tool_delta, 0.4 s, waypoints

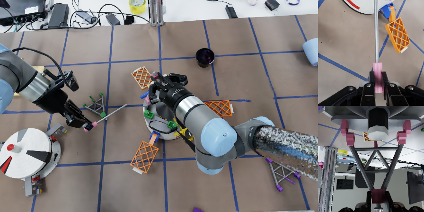R -31 566 363, -49 38 79, -84 3 -54, 22. L -256 620 224, 48 84 -26, 47 -50 -73, 13. Camera 803, -4 91 42, 100 4 0

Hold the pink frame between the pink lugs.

R503496501498500504478 L500500500500500500487
